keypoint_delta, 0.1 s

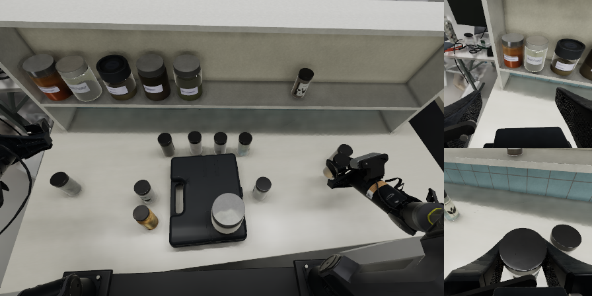R 364 581 308, -28 47 83, 95 0 32, 41. L -410 385 265, -27 41 87, 96 -1 29, 96. Camera 694, 3 86 52, 100 -3 0

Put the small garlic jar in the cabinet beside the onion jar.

R465467527567513516490514483 L500500500
